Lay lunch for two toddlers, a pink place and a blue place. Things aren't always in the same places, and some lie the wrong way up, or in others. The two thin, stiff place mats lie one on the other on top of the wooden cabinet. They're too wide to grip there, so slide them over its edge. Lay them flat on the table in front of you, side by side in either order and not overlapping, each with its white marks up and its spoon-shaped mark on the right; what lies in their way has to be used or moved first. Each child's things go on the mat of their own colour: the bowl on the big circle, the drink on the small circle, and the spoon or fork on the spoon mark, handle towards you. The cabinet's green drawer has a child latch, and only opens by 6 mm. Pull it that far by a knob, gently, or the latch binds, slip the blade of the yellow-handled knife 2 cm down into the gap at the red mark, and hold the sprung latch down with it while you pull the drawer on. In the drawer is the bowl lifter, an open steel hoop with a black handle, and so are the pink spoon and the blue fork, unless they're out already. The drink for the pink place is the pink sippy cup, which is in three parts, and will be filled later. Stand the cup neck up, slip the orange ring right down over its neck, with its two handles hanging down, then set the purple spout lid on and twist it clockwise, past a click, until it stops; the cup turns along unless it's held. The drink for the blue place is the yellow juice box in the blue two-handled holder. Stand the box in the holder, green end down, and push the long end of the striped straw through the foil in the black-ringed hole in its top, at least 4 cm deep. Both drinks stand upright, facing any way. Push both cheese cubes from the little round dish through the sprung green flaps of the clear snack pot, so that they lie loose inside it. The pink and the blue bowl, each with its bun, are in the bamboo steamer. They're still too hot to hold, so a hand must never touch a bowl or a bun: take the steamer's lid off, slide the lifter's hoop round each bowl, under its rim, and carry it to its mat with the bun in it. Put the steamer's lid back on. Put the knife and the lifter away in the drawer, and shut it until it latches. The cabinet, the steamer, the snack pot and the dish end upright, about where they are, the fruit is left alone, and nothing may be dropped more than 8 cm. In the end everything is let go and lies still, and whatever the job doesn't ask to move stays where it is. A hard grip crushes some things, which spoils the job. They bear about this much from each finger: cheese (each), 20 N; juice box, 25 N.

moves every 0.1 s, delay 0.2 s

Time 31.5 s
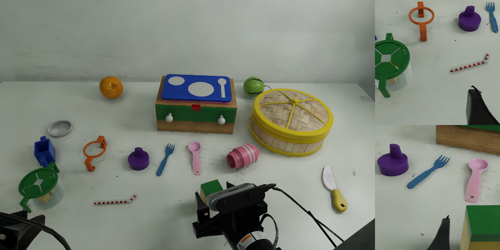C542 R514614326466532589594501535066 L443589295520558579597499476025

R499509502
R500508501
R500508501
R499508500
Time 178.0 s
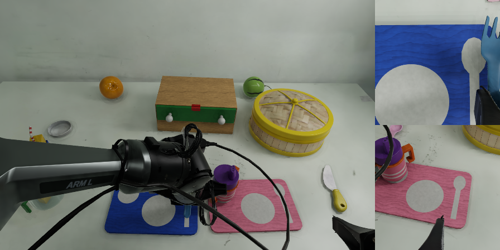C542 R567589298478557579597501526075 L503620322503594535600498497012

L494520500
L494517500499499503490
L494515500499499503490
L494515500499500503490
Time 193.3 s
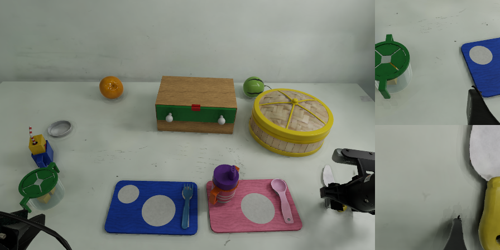C542 R590629325504594534599501486050 L443589295520558579597499476024

hold
R500501500500500500463
R500501500500500500463
R500500500500500500478
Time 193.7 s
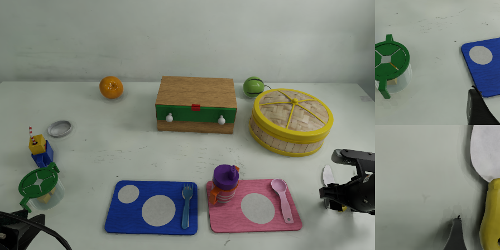C542 R590629326504594534599501486036 L443589295520558579597499476024

R500500500500500500488
R500500500500500500488
R500500500500500500488
hold
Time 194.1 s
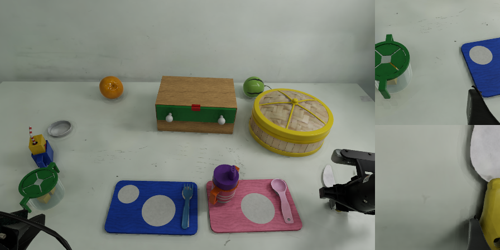C542 R590629326504594534599501486026 L443589295520558579597499476024

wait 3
R500480500 L512506524494497494511
R500461500 L524512547488494488511
R498439503507497497490 L534513565489489480506
R495426506514494495490 L537511572494486477500
R493419509521491492490 L538512573497486473500
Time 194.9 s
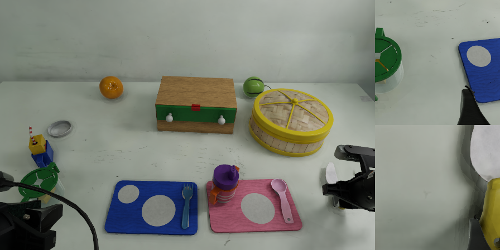C542 R590621325504594534599501486026 L449593307521565573598486483035

R491416510524488490490 L538512571500486471500
R494441508517491493490 L527508548501491478500
R493440508518491492490 L528506545500493474500
R491432508520489491490 L531509550499494470500
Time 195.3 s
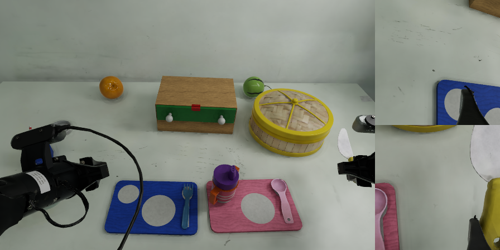C542 R588597328507583555600496495026 L459598329526561575591459502035

R485424513522484485490 L534511557497494464500
R480425517521480480490 L534511557497495462500
R475443519515477475490 L532510553496498461500
R473458520510475472490 L531509550495500461500
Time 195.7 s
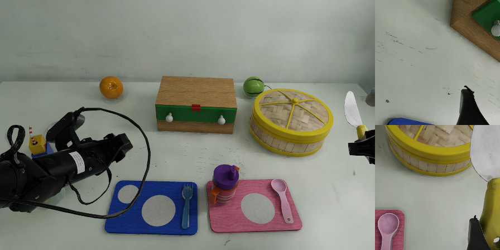C542 R583578332506569572598483508026 L468602347539552576570430511035

R472472521505475470490 L530508546495503462500
R471482523502476468490 L529508542494505464500
R470489524500476468490 L524506532495506470500
R471491524499477468490 L519505524496506477500
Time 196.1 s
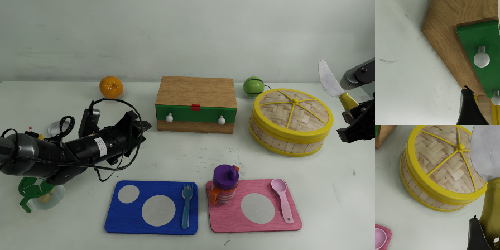C542 R574569339504562579582454532026 L477606365557535575534408517035

R471492524499477468490 L512503511498505487500
R470492523499477468490 L507501504499504493500
R470491523500477468490 L504500499500503498500
R471491523500477468490 L503500498
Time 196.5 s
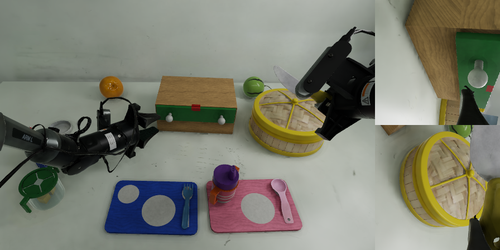C542 R563569346504563578550431553026 L481608372565525572516403520035

R471491524499477468490 L503501497
R470491524499477468490 L503501497
R470491523499477468490 L502501498
R470491523499477468490 L502501498
